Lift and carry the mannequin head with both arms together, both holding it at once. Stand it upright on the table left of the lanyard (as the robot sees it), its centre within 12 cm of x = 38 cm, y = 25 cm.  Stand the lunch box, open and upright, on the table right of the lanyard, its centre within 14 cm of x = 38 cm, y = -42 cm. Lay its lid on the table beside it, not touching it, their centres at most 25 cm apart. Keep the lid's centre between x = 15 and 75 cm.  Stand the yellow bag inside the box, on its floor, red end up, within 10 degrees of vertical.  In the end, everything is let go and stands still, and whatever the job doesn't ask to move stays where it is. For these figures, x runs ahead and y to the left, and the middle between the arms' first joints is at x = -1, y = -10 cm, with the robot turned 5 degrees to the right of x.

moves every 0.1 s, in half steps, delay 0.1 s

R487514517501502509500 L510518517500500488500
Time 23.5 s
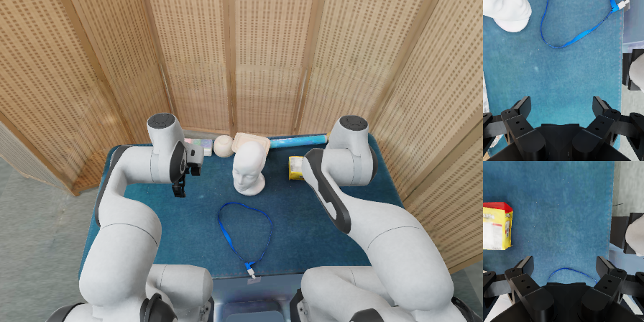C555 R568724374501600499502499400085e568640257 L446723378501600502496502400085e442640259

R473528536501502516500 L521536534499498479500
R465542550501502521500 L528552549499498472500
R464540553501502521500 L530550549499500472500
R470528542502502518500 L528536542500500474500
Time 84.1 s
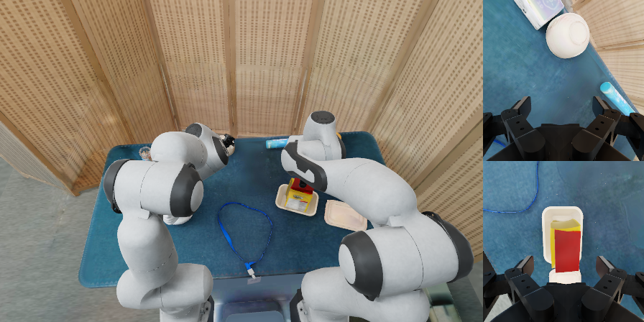C555 R555743398500600500530500595085e568632289 L479762441528588538561453563085e448641330

hold
hold
hold
hold
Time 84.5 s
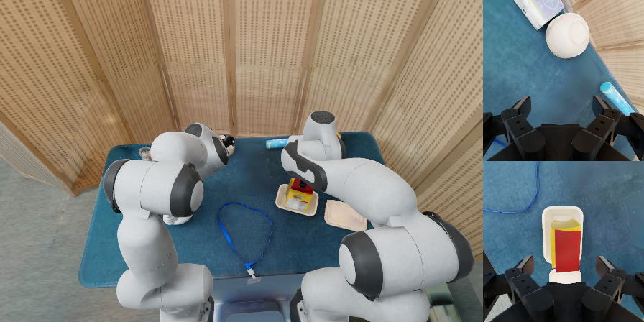C555 R555743398500600500530500595085e568632289 L479762441528588538561453563085e448641330

hold
hold
hold
hold
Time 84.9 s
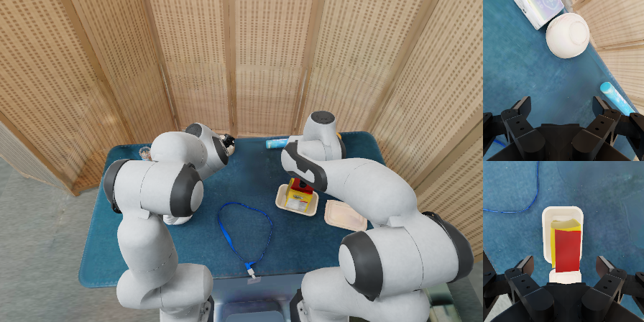C555 R555743398500600500530500595085e568632289 L479762441528588538561453563085e448641330

done
